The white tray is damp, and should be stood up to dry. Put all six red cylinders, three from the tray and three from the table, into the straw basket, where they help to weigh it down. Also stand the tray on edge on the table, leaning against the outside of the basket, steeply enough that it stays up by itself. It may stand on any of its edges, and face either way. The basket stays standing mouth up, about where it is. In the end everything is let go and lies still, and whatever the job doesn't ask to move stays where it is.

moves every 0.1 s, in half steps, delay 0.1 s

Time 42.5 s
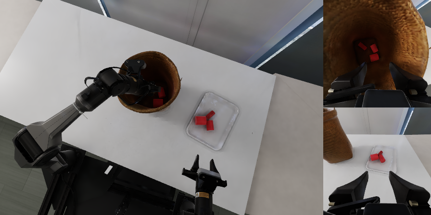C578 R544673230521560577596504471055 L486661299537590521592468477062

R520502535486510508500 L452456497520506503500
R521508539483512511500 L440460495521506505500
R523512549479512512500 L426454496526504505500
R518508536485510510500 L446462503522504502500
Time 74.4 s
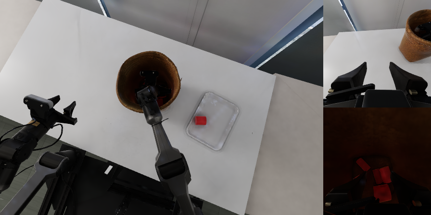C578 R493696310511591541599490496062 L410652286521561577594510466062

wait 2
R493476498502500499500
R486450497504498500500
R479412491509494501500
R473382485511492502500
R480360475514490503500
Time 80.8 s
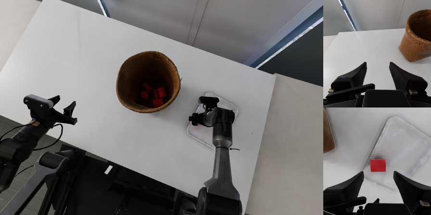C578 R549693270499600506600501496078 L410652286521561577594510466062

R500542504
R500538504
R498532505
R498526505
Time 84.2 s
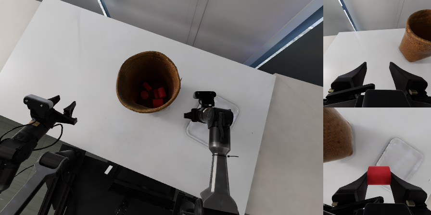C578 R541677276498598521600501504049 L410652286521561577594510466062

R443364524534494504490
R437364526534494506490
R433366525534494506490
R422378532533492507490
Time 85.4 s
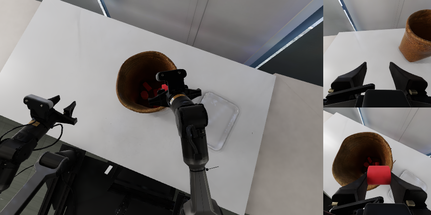C578 R507640292485583554598504521049 L410652286521561577594510466062

R457520529
R463526527496496501490
R462534529496496500490
R455546534494496500490
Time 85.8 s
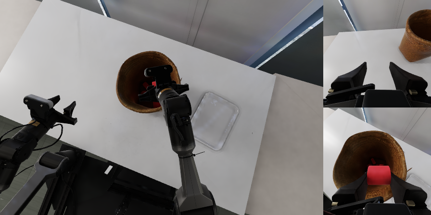C578 R498647297483584551597505524049 L410652286521561577594510466062

R466534523
R470540522494498500490
R471544524494498500490
R468556529492498501490
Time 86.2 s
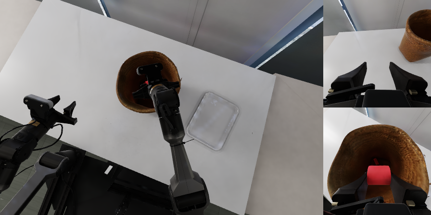C578 R491655301481586547596506527049 L410652286521561577594510466062

R477542519494498500490
R480546516492498501490
R481552518492498501490
R478564521490496502490
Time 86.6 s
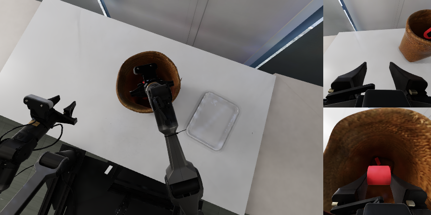C578 R488665304482589542596506529049 L410652286521561577594510466062

R484548515493498503490
R487550511490496502490
R491556510490496502490
R492566512488496502490
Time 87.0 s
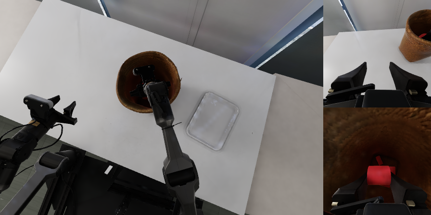C578 R485677306481591536595508530049 L410652286521561577594510466062

R495550508492496501490
R498544505492496501490
R500536504494498500490
R500536504494498500490
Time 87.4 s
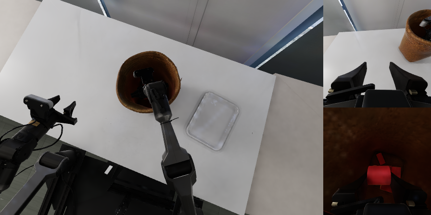C578 R484687306480594529594510532049 L410652286521561577594510466062

R501532504494498500490
R501522504
R501514504496498501490
R501510504
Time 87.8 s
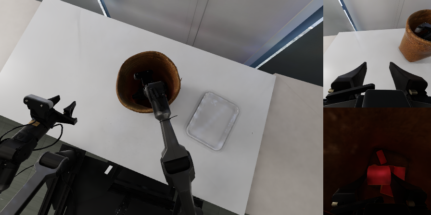C578 R484694305480595525594511533049 L410652286521561577594510466062

R501512502496500501490
R503518501
R502522499494500502490
R502524499494500502490
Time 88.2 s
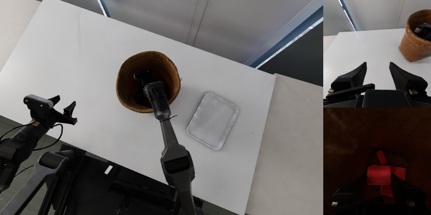C578 R483694306480595525594511534049 L410652286521561577594510466062

R502526499494500500490
R501530497494500500490
R501528497494500500515
R501528497494500500515
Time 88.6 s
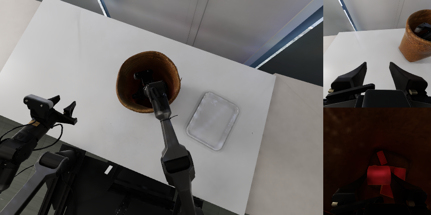C578 R483694306479595525593512534050 L410652286521561577594510466062

R501528497494500500510
R502510499
hold
hold
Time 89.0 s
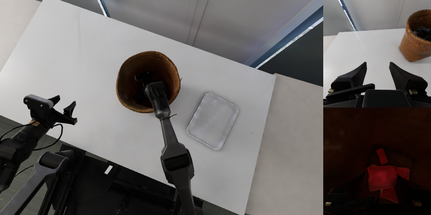C578 R483699305479595522593512534062 L410652286521561577594510466062

hold
hold
R503498501
hold
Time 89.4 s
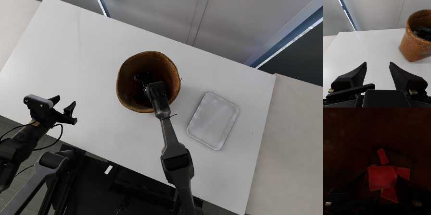C578 R483698305479595522593513534062 L410652286521561577594510466062

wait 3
R503480503504502499500
R504458505508502499500
R507424508515504499500
R510394509520506497500
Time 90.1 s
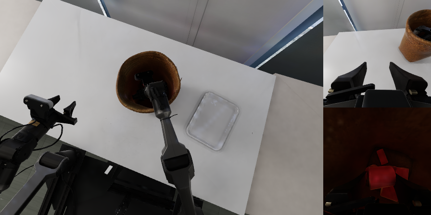C578 R483696306479595524593513534062 L410652286521561577594510466062

R515370499525508493500
R517360487526508490500
R518364470524506489500
R520372456521506488500
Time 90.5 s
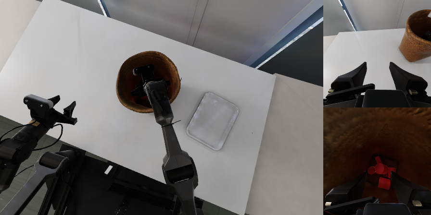C578 R486675306482591538595505532062 L410652286521561577594510466062

R527382441518506487500
R531390430516506485500
R540400419513506484460
R545408410513506482460
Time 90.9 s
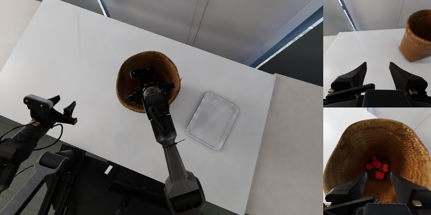C578 R490654297489587548595496530055 L410652286521561577594510466062

R545436410508506482474
R542460414504506483494
R541478421501506485500
R540506425497506482500
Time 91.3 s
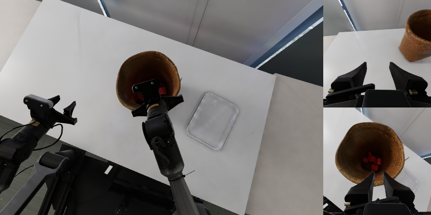C578 R497643283498585552595486527023 L410652286521561577594510466062

R541526429494508479500
R540536431492508478500
R538550443490508478500
R537560450489508476500
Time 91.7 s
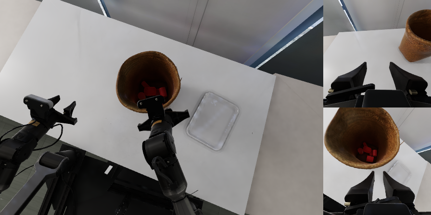C578 R504646271509587549594477524023 L410652286521561577594510466062

R537568456489508476500
R525550471494506483500
R523550476496506482500
R524558478496506482500
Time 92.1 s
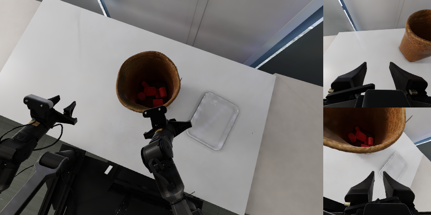C578 R509657264521589541592468522023 L410652286521561577594510466062

R529570474494506479500
R520552484496504484500
R519554488496504484500
R521564488496504482500
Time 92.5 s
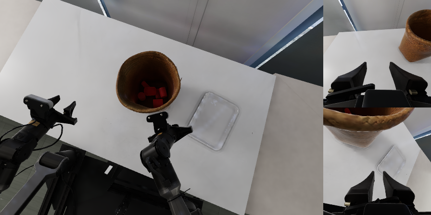C578 R514666259531588535589460520023 L410652286521561577594510466062

R526582484492504479500
R517564489494502485500
R519564493494504485500
R520570497494504483500
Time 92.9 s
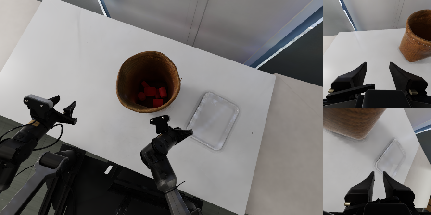C578 R518676256540587529586453520023 L410652286521561577594510466062

R526584495490506478500
R518564496494502483500
R518560497494502485500
R522558500494502485500
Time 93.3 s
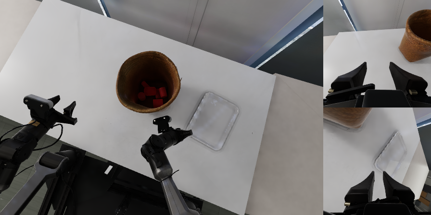C578 R522687255549584523582446519023 L410652286521561577594510466062

R522562500494502483500
R523556498494502485500
R516538498496502491500
R515532501499500492500
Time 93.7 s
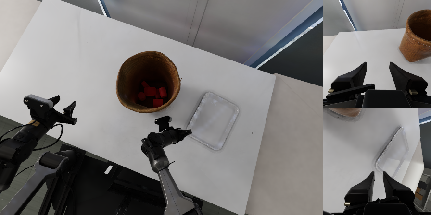C578 R525696255556581519578441520023 L410652286521561577594510466062

R515528501499500492500
R517528500499500492500
R515526499497500493500
R515524499498500494500
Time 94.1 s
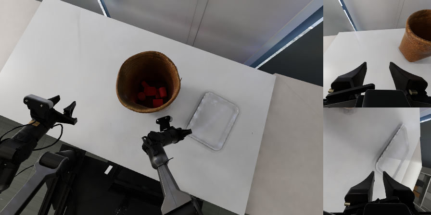C578 R527699256559579517576438520023 L410652286521561577594510466062

R515522499498500494500
R513522500
R513520500498500494500
R510516498
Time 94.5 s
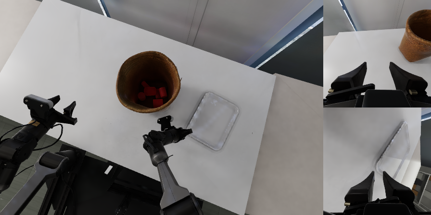C578 R528702256561578516575437520023 L410652286521561577594510466062

R507510497
R504506499
R504506499
R504506499
R504506499
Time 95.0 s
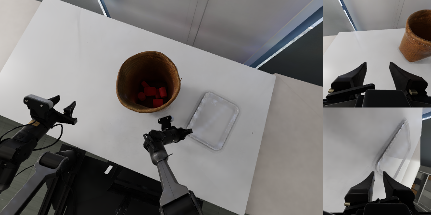C578 R528702256561577515575437520023 L410652286521561577594510466062

R504504499
R501504497
hold
hold
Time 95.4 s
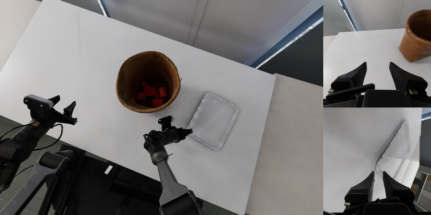C578 R529703256562577516574436520023 L410652286521561577594510466062

hold
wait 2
R510514505
R516524509
R521530509
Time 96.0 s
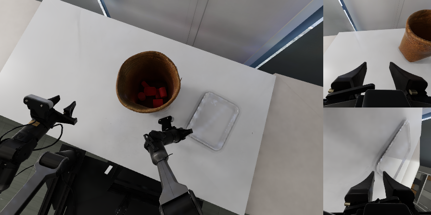C578 R529704256562577516574436521023 L410652286521561577594510466062

R517522506
R515518505
R514516503
R512514504
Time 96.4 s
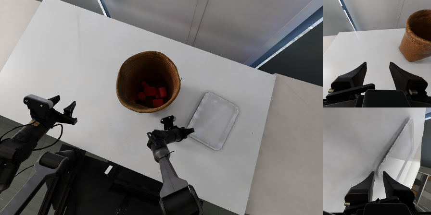C578 R532708257562577516574436521023 L410652286521561577594510466062

R514510503
R517508504
R516508503
R515508501
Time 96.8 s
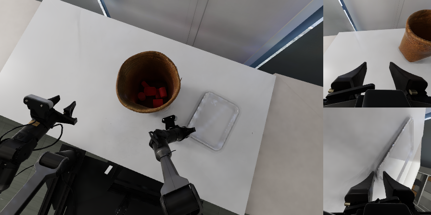C578 R534709258562576517574436520023 L410652286521561577594510466062

R515508501
R510508498
R507508497
R505508496498502501478
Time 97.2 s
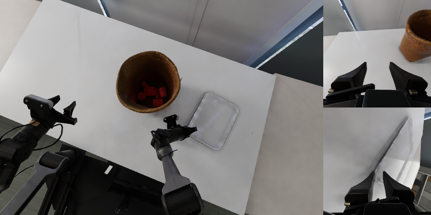C578 R535709258562576517574435520023 L410652286521561577594510466062

R505508496498502501478
R506504498500502500491
R506502498500502500492
R504502499500502500492
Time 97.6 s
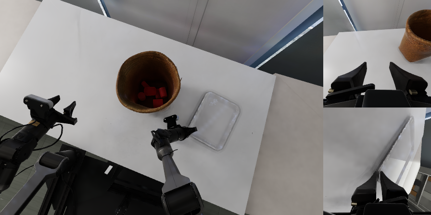C578 R535710258562576517574436520009 L410652286521561577594510466062

R501502497498502501492
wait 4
R501478502
R500452506
R505420509502500499492
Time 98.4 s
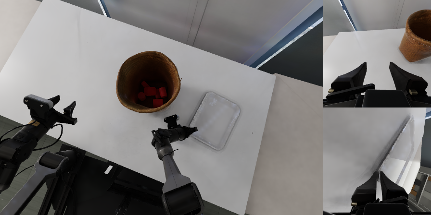C578 R536709258562577516574436520009 L410652286521561577594510466062

R511394511506500500492
R518380514512500504492
R523374515515500507493
R534378511519500510493
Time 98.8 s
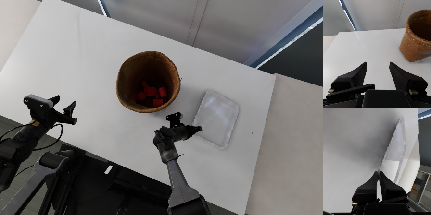C578 R538696259560579516576438518007 L410652286521561577594510466062

R540380504521500511494
R546382498525500514494
R547384495528502517495
R537386495531502520495
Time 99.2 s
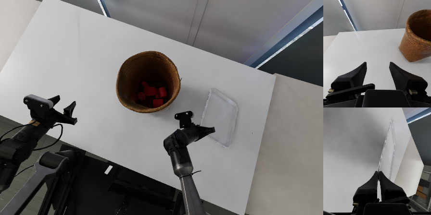C578 R545680258553582522582443511005 L410652286521561577594510466062

R525388497534500521495
R504394500536500523496
R491398505538500522496
R476412509540500521496
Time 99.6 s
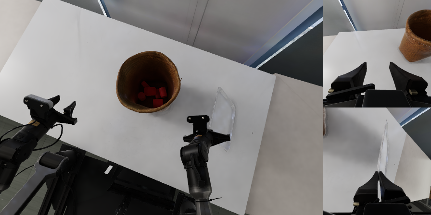C578 R549666255544585530589454501004 L410652286521561577594510466062

R466420511540500521496
R456436514539500519497
R454450515535500519497
R456464514531498514497
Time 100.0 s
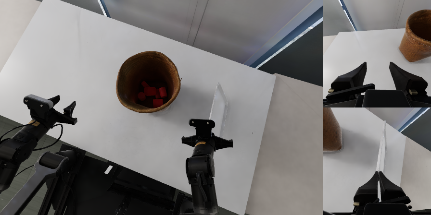C578 R544659254534584542594466492004 L410652286521561577594510466062

R464470513525498510497
R471472513522498507497
R473472514519496506497
R475472514521496505497
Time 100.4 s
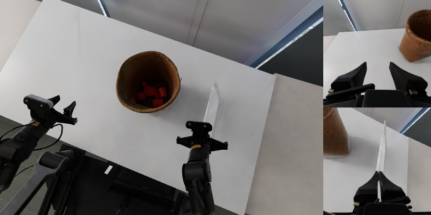C578 R539658255530583547595473488004 L410652286521561577594510466062

R473472514520496503497
R473472514520496503497
R475470514520496503497
R482470513518496502497
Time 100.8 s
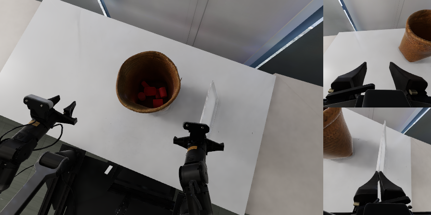C578 R536659255527582550596476486004 L410652286521561577594510466062

R489468515517496500497
R492468514515496499497
R494468513514494497497
R494468513514494497497
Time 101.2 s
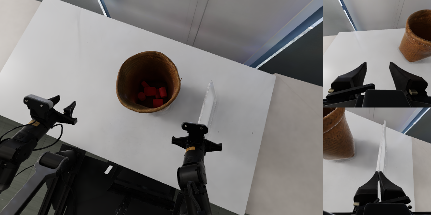C578 R535659255526582551596478485004 L410652286521561577594510466062

R494468513514494497497
R496474512512494498497
R497482510508496499497
R498488505
